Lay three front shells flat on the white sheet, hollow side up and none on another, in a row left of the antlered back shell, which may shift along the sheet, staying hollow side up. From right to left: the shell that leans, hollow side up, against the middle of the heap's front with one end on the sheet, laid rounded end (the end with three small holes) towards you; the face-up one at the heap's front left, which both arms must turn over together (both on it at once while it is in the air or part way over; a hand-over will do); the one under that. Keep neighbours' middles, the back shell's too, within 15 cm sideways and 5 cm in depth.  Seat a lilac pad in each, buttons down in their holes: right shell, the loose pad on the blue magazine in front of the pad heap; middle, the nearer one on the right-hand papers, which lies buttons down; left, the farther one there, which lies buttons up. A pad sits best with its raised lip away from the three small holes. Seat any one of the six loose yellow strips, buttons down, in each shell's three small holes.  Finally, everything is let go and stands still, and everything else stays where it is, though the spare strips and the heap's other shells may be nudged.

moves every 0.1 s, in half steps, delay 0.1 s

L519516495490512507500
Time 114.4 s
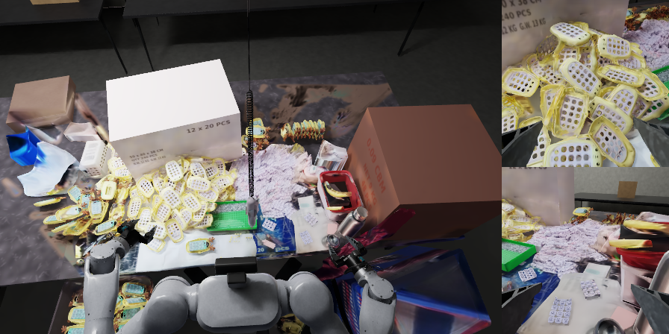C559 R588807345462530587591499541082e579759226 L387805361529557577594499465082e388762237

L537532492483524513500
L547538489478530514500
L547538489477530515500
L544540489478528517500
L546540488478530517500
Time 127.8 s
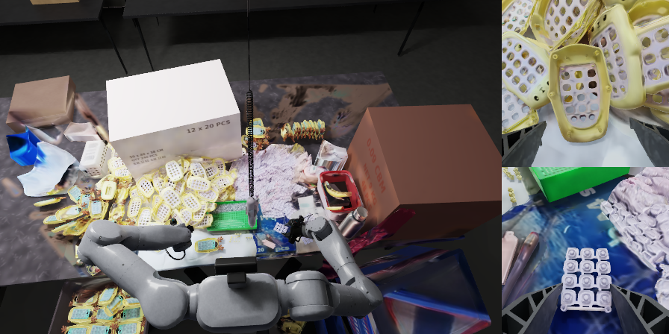C559 R537852373441576529544500590043e593777284 L411842361472589535588509547076e384724314

R499484498 L496502501503494500500e521484524
R499486498 L494500505502496503500
R499488498 L494502505501494502500
R502488499 L494502502501494502500
R502488499 L497502502503494500500e514492515
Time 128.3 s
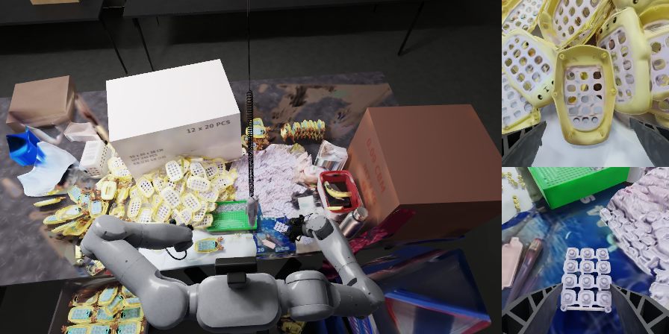C559 R537849373441576529544499590043e594775283 L410842361469588535585509553076e386722317

R500492500 Le513490513
L498498504
L497498502
hold
hold
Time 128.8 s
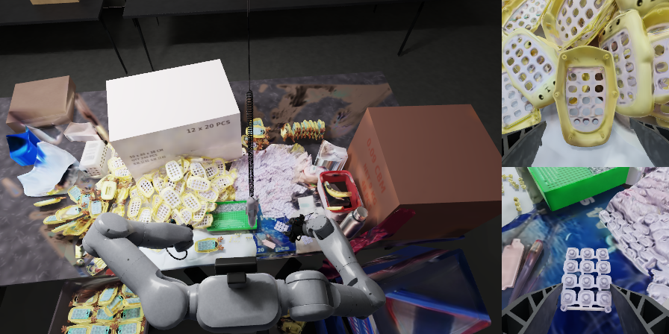C559 R537848373441576529544499590043e595775283 L410842361468588536583508554076e388722319

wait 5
L495520504501502502500
L490540507504502505500
L488544507
L492534509e524514525
L495518506500500500494e519500518
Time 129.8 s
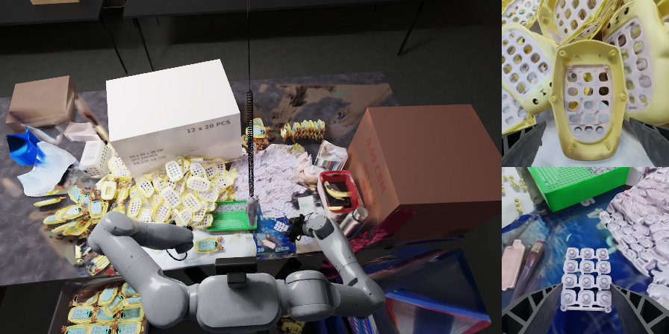C559 R537848373441576529544500590043e595775283 L408849363467587537584509554076e390725322

L497504502501502502494
L500500500500500500488
L501500502500500500488
L503500500500500500488
L503500500500500500490
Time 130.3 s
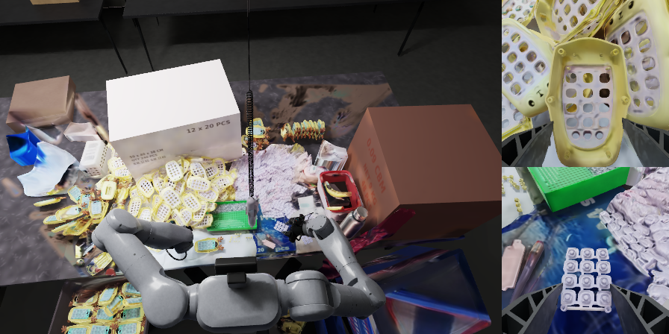C559 R537848373441576529544500590043e595775283 L407850363467587537584509554062e392725324

L503500500500500500494
L501500502500500500494
L508474491500500500494
L518446481500500500504
L513460487
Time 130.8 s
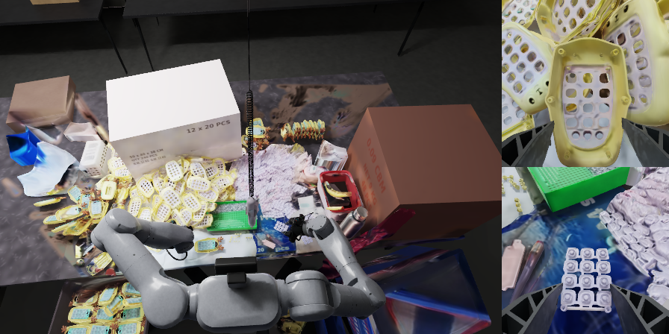C559 R537848373441576529544500590043e595775283 L409847362467587537584509554061e392724324

L503486498
L496500498
L495500496
L495500496
hold
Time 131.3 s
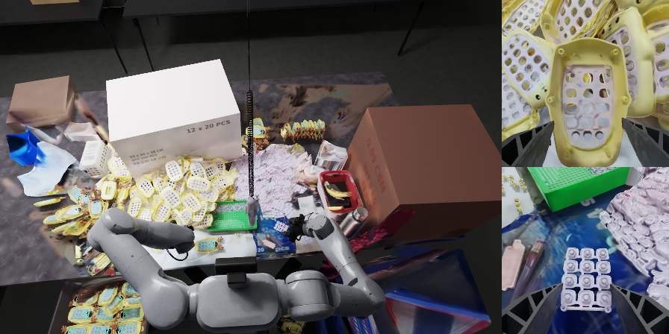C559 R537848373441576529544500590043e595775283 L410843361467587537584509554061e391720322

hold
hold
L508498484491512492500
L518494468482524486500
L519492463478526484500
L520494464478526484500
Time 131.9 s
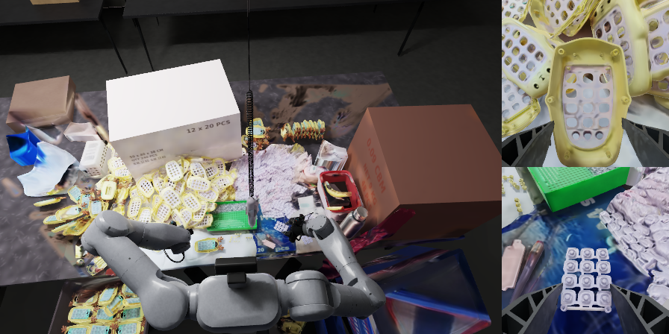C559 R537848373441576529544500590043e595775283 L412843356477592532590508543061e389717319

L518500464478524484500
L519504463477524487500
L518510464476526488500
L519514465476526488500
L515526471478522491500
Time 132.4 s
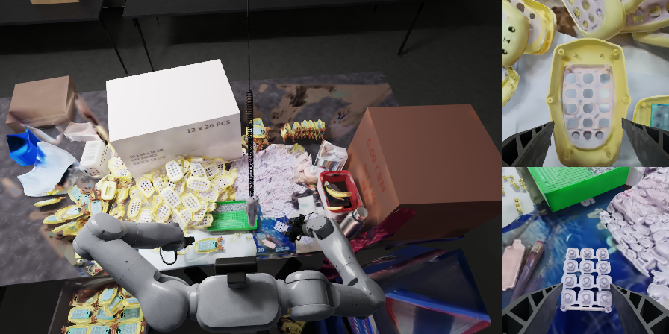C559 R537848373441576529544500590043e595775283 L418844346495599514598502519061e387713315

L514538472480522493500
L507528482489512496500
L501524494
L503528500
L502520499497502500514
